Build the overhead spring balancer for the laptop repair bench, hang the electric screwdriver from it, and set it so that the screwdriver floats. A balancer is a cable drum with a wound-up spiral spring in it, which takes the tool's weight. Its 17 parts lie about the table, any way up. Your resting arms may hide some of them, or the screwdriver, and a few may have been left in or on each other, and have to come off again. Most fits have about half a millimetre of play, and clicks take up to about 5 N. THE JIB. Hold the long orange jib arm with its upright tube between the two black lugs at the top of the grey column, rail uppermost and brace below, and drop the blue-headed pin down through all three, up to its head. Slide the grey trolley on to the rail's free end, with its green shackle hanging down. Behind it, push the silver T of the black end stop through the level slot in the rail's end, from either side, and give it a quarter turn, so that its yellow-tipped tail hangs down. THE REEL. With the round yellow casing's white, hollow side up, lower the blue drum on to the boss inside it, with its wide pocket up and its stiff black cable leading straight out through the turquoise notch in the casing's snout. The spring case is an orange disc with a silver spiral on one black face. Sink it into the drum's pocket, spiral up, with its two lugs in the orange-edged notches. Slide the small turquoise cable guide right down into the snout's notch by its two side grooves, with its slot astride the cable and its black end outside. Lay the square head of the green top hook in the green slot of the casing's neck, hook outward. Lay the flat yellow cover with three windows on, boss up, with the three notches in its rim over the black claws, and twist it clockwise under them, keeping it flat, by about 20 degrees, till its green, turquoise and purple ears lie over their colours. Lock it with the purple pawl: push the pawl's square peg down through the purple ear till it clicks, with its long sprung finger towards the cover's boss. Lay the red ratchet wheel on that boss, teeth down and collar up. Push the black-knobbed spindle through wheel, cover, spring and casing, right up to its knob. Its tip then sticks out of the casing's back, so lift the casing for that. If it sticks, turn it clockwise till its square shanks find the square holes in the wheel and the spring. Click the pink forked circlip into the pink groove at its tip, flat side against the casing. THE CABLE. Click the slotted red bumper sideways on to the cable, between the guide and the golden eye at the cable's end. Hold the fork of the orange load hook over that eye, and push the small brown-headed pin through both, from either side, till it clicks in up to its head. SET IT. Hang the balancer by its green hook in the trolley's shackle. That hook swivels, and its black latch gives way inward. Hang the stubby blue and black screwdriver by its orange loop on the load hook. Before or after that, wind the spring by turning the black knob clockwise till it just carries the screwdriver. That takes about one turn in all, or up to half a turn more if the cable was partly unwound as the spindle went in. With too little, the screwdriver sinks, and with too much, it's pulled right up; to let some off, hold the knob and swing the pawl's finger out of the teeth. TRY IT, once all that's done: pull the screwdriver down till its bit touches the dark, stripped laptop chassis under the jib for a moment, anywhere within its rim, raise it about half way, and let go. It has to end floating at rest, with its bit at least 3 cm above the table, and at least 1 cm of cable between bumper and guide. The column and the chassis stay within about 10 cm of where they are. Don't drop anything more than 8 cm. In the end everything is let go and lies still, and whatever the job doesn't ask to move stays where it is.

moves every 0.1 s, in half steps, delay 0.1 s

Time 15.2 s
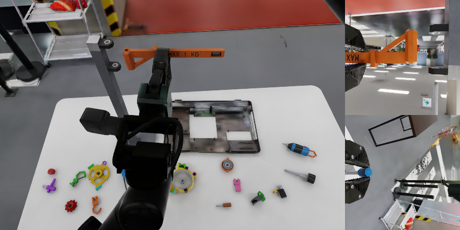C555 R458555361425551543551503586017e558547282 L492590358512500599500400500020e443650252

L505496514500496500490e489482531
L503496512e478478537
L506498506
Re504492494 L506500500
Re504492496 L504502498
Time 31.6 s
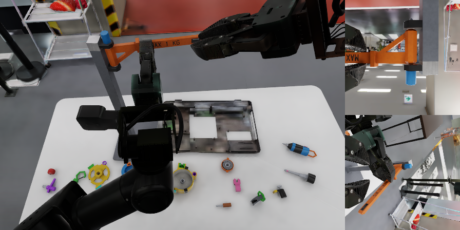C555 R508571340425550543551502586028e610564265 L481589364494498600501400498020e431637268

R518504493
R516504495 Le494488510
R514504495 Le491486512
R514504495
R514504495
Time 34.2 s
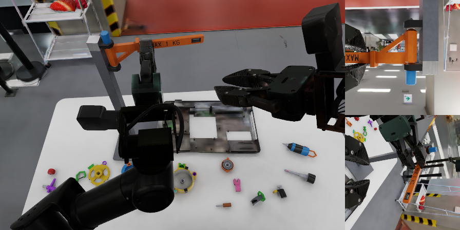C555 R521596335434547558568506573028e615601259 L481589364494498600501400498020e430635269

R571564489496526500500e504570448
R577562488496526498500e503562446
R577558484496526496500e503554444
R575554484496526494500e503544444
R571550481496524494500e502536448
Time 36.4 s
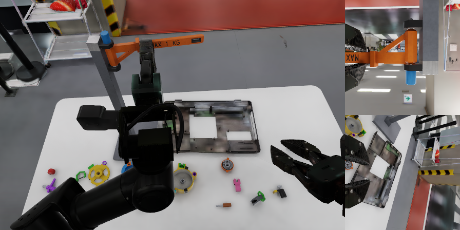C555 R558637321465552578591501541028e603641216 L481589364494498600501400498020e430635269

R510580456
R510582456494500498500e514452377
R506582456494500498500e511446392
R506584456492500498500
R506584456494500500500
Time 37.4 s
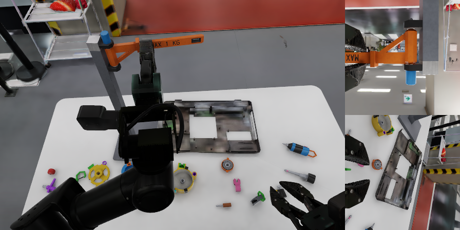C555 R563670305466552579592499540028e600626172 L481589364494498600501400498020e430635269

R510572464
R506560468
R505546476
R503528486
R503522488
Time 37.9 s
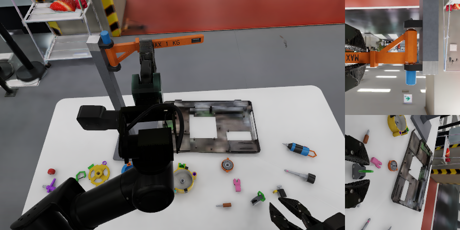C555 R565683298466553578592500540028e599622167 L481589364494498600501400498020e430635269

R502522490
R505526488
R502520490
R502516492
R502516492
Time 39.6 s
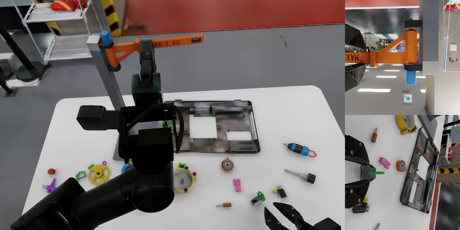C555 R564693298467553578592501539028e597626169 L481589364494498600501400498020e430635269

R491510520500502500500
R493508518
R493506516
R497506512
R496506510
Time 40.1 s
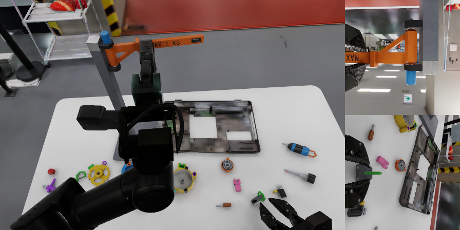C555 R562695302467553578592501538028e596629172 L481589364494498600501400498020e430635269

R495508512
R495506512
R500502508500502498473
R500500504500502498473
R498498502500500500482
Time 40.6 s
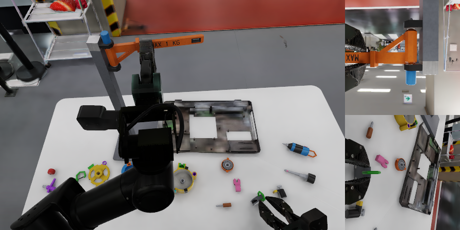C555 R561697304468554578593500538013e596631174 L481589364494498600501400498020e430635269

hold
R500498502502500500495
R500498502502500500495
hold
hold
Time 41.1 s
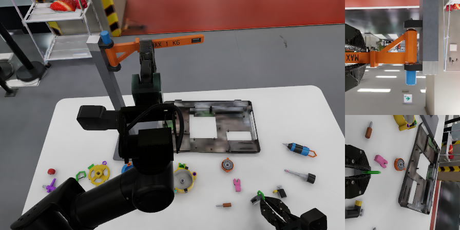C555 R561697304468553579593500538006e596631174 L481589364494498600501400498020e430635269

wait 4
R500480500
R500460500
R500436502
R500428500
R500432502
R502444500
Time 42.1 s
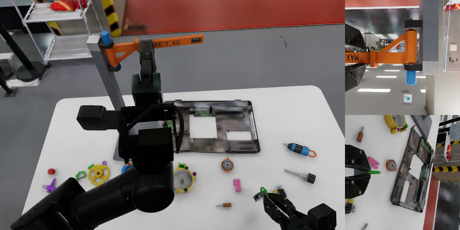C555 R561685304468553578593500538006e598628172 L481589364494498600501400498020e430635269

R502468500
R500488500
hold
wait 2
R500498502e502500502
R500500504500498498495e502504506
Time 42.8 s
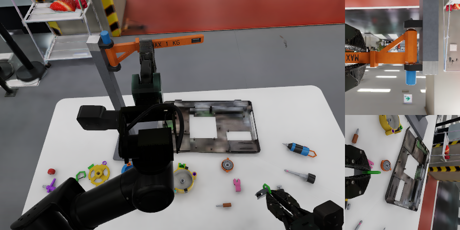C555 R561679304468553579593500538006e598627172 L481589364494498600501400498020e430635269

R502500510502498496495e502506508
R501502516504496492495e501510512
R499504520506494490495e501514516
R497502524507494488495e499516518
R499504526507492486495e501518522
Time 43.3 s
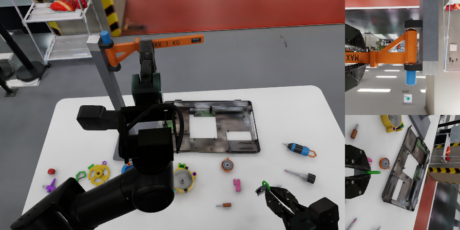C555 R561680307469553579591493541006e599629174 L481589364494498600501400498020e430635269

R496504532509490484495e501520526
R498504536511490480495e501522530
R494502540511490478495e500524532
R494500542511488476495e500524536
R492498546511486475495e500524540
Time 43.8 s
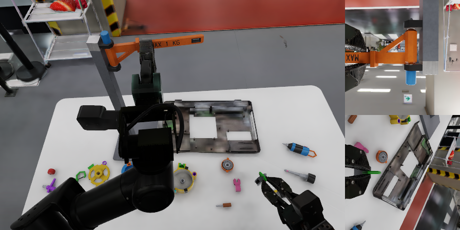C555 R561681315471551581584474547006e599634181 L481589364494498600501400498020e430635269

R492496550513486473495e500524542
R492494552515486471495e500524546
R489492554515486469495e500522548
R489490556514486467495e502522552
R487484557516484463495e501520556
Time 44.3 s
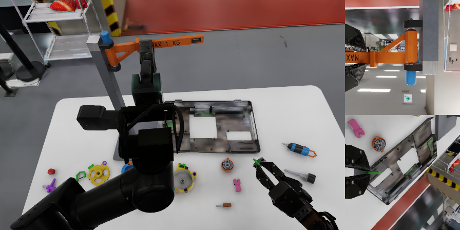C555 R559680327475549583567447552006e599640191 L481589364494498600501400498020e430635269

R489478560518484461495e501518556
R487476561516486459495e499516558
R487470561518486457495e499514562
R485462563520486457495e501510560
R487462561518486455495e501506562
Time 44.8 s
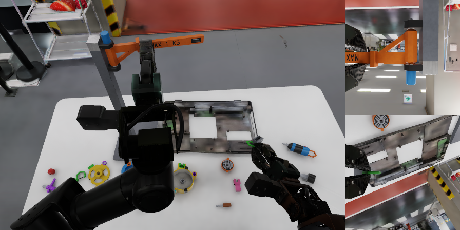C555 R557675342481544588535420548006e599644205 L481589364494498600501400498020e430635269

R487454561520488451495e501504562
R487446559522490449495e501502562
R485442557522490451495e501498562
R485436555522492449495e501494562
R485432553524494449495e501492562
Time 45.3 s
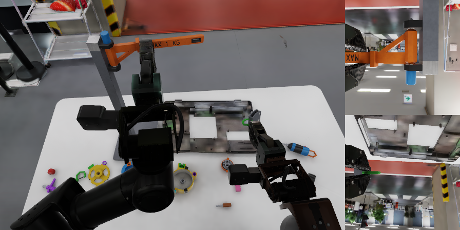C555 R554662356490534593490406533006e599644220 L481589364494498600501400498020e430635269

R482426549526494449495e501490558
R484424545526496449495e501486556
R482418539528498449495e501484556
R480416535528500449495e501482554
R479416529528500451495e502480552
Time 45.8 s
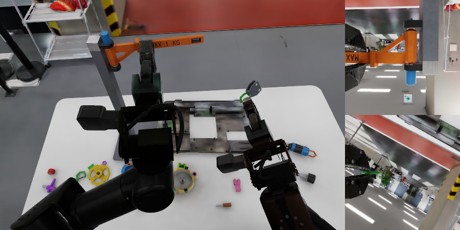C555 R550644367499514599447416511006e599641234 L481589364494498600501400498020e430635269

R477414525530500453495e502478550
R475416519530502453495e502478546
R473418515530504455495e500478544
R472420509530504459495e502476542
R472424505530504461495e502476538
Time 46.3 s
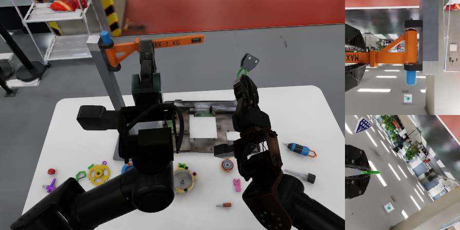C555 R543623371501487599417445494006e599637245 L481589364494498600501400498020e430635269

R472426501530504463495e502476534
R474434497528504465495e503476530
R474440493528502467495e505476526
R474446493525502471495e503478524
R476452491523504475495e501480522
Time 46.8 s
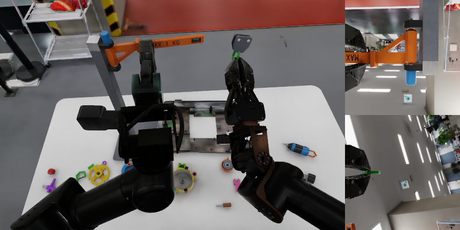C555 R536606370496463593404476486006e600631253 L481589364494498600501400498020e430635269

R478458491521504477495e501482520
R480466491517502481495e503484516
R486472491515502485495e501486514
R488478493513502487495e502488510
R492484496508502490495e500492508
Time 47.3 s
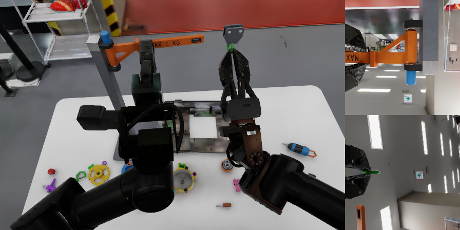C555 R530598367490450586401495485006e600627257 L481589364494498600501400498020e430635269

R496490498506502494495e500496506
R500496498e500498502
hold
hold
hold
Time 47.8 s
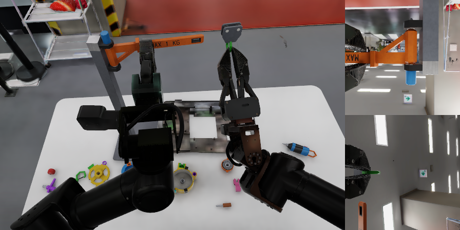C555 R530596367489447584401500486006e600627258 L481589364494498600501400498020e430635269

hold
R490498500
R478496497
R472496497
R472496495
R476496495
R480496497
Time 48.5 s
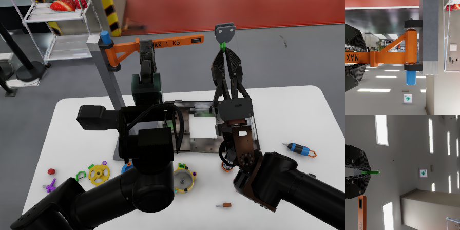C555 R525596366489447584401500487006e598627259 L481589364494498600501400498020e430635269

R488498497
R488498497
R486498497
R482498497500500502495
R484496497
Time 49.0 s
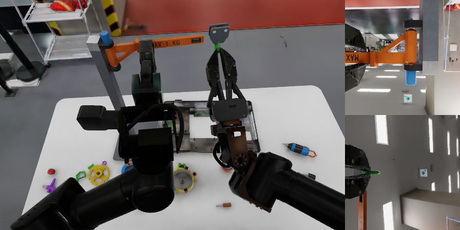C555 R522596366489447584401500487006e596628260 L481589364494498600501400498020e430635269

R490498498
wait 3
R496498498
R492500498
R490500496
R490500496
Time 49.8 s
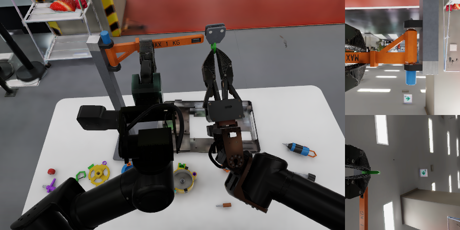C555 R520595365489447584401499487006e595629261 L481589364494498600501400498020e430635269

R492500500
R492500504
R496500500
R498500494
R498500498
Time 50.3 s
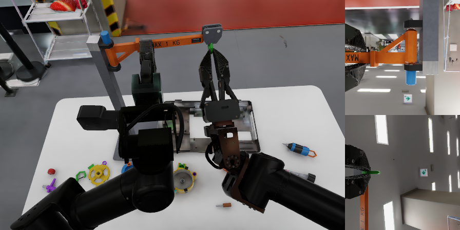C555 R518595365489447584401499487006e594629261 L481589364494498600501400498020e430635269

R498502504
R496502500
R496500496
R496500500
R496500504
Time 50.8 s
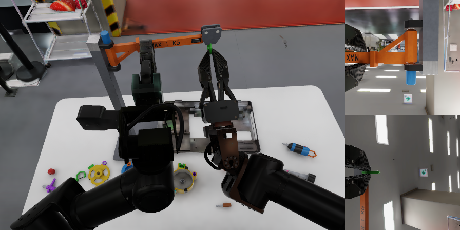C555 R518595365490447584401499487006e593629261 L481589364494498600501400498020e430635269

R496500502
R496502500
R498502500
hold
hold
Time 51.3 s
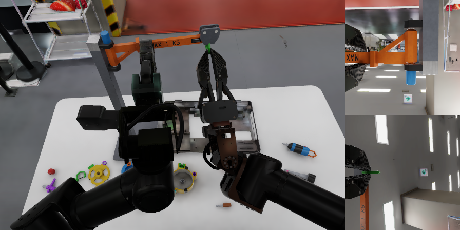C555 R517595365489447584401499487006e593629262 L481589364494498600501400498020e430635269

hold
R494502500
R488502499
R478502497
R472500497
R464498496
R460498496500498500495
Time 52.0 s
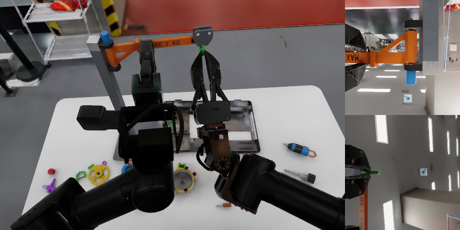C555 R512596364489447584401499487006e590630263 L481589364494498600501400498020e430635269

R458498494500494500495
R460498494502492500495
R458498494502490500495
R460500494500488500495
R474498495500492500495
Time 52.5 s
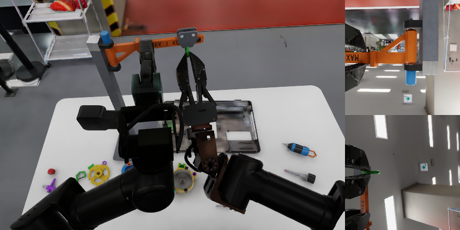C555 R503596363485447583402499482006e585632265 L481589364494498600501400498020e430635269

R478500497500494500495
R476500497500492500495
R476500495500492500495
R480500497
R478500497500494500495
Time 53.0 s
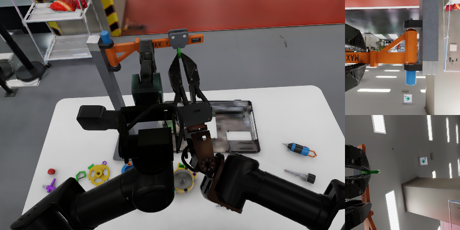C555 R499596363481447582403499477006e583632266 L481589364494498600501400498020e430635269

R478500497500492500495
R482500497500494500495
R486500497
R492500498
R494500498
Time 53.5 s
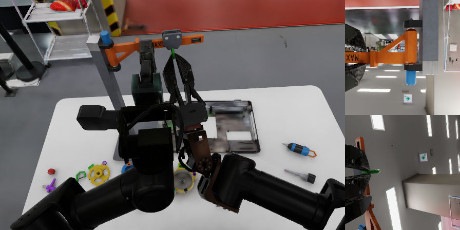C555 R495596362478446582404499474006e582632266 L481589364494498600501400498020e430635269

R494500498
R494500498
R496500498
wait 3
R498500500500498500519
R498500500500498500519
R504500502500502500516
R506500502500502500507
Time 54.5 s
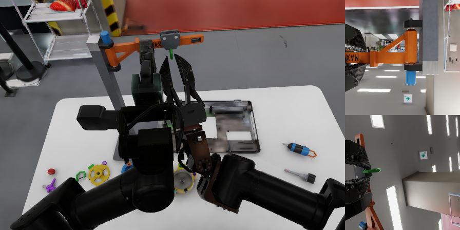C555 R494596362477446581404499472020e582632266 L481589364494498600501400498020e430635269

hold
hold
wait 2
R502504496
R504508490
R511522469498500498500
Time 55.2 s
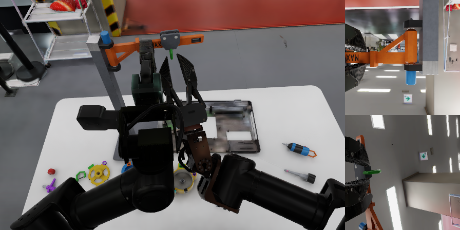C555 R495596361477446581404499473024e583632266 L481589364494498600501400498020e430635269

R518536451496502496500
R530540455495506484500
R538534466493508474500
R549524474494510468500
R549522478492510466500
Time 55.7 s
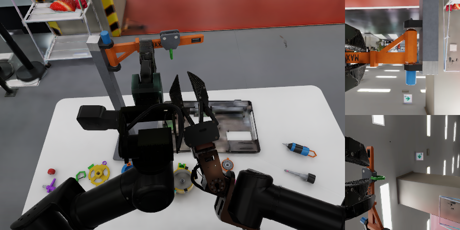C555 R502603352474453584403512477024e594630260 L481589364494498600501400498020e430635269

R553518480492512466505
R553516480492512466505
R551516480492512466506
R549514480492512468500
R531508487495506482500
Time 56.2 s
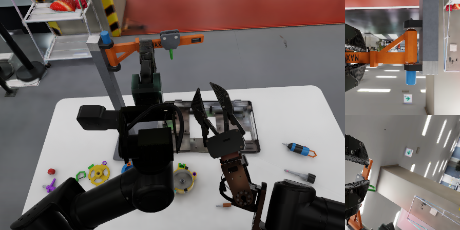C555 R514608348471469590410541485029e610619253 L481589364494498600501400498020e430635269

R525506489497504484500
R525512489495506480500
R525508489495506482500
R520506491497504486500
R510504496498502492500
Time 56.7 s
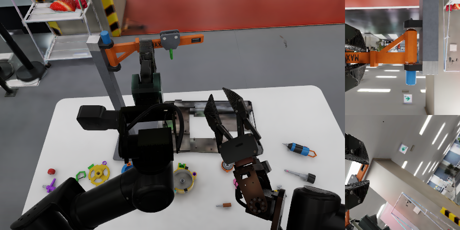C555 R521610345472477593417554488031e617612249 L481589364494498600501400498020e430635269

R508506496498502494500
R510508494496502492500
R514508495496504492500
R512506495498504492500
R512504495498504492500
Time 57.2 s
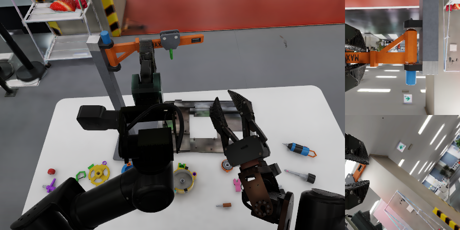C555 R524612344473480594421560489031e619610248 L481589364494498600501400498020e430635269

R510504496498502494500
R504500498
hold
hold
hold
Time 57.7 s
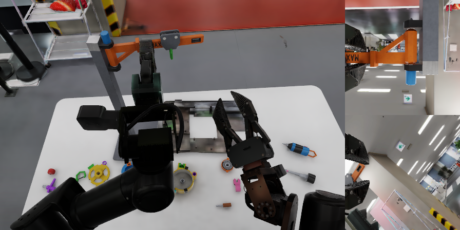C555 R526612343473482595423563490031e619609247 L481589364494498600501400498020e430635269

hold
R498504500e500500500
R496510500494500502500e498504500
R492518502490498506500e496510502
R486526501487498511500e494514502
R484538501481498515500e490520502
R480544501477496517500e488524499
R476548501473496521500e486528499
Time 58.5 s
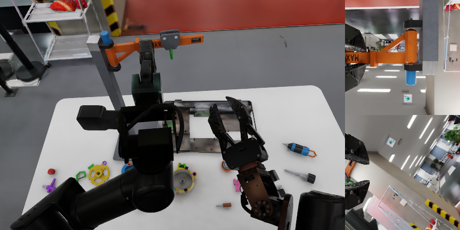C555 R523618344473491596418554481031e618611247 L481589364494498600501400498020e430635269

R474556499469496523500e484532499
R468558494467496526500e482538497
R466560490465498530500e478542493
R463562486460498534500e476544491
R461562482458498538500e477546485
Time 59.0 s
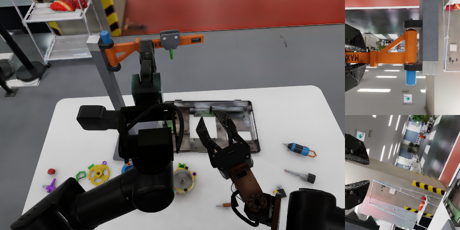C555 R515632342469513594409526466031e614620246 L481589364494498600501400498020e430635269

R459558480456498542500e475548481
R459556476454500546500e473550475
R461550476454502548500e471550471
R463548474452502552500e470552465
R467540474451506554500e468550458
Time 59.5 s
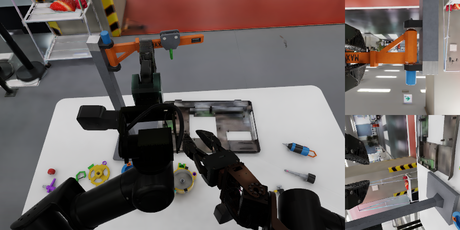C555 R504646336457535583410473465031e607631241 L481589364494498600501400498020e430635269

R475534477451508556500e466550454
R479528479451510560500e464548448
R493524484449514560500e465544442
R501522486449516562500e463540438
R514518495451520564500e463536434
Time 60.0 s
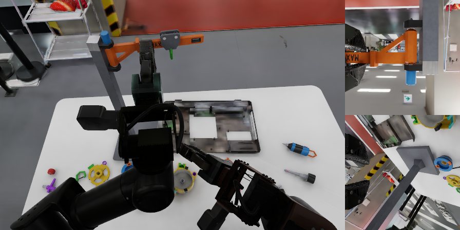C555 R498652331441542569438421495031e599643229 L481589364494498600501400498020e430635269

R528522497453524564500e463532428
R544524502453526562500e461528426
R558532503453528562500e462522424
R572534505455534562500e462516422
R584544502457536558500e462510420
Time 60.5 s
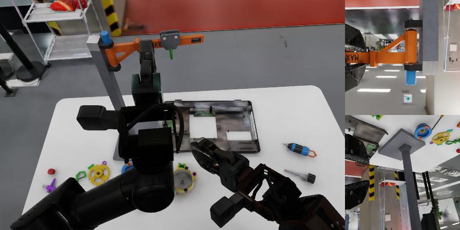C555 R508655331434532567495408539031e589650212 L481589364494498600501400498020e430635269

R594550498459536556500e462506422
R604558493461538554500e464500424
R613564485463540552500e464494424
R617570476464540548500e463490426
R620574468466542544500e465486430
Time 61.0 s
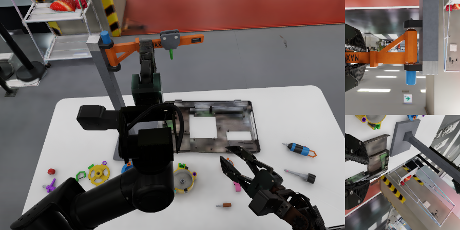C555 R533666330443525578553438558031e581650194 L481589364494498600501400498020e430635269

R618574460470540541500e467484434
R614576451472538539500e469480438
R613572445474538535500e471480443
R603568441477536529500e472478447
R595562438479534525500e474478453
